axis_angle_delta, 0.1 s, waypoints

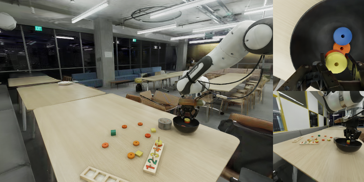R 534 -268 63, -3 -1 -100, 90 44 -4, 37. Camera 180 566 482, 69 -68 -24, -70 -71 -1

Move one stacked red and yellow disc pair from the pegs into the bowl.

position: 1.0 -0.4 -1.5; rotation: 0.44 -0.88 0.20 2.4; gripper: 0.1
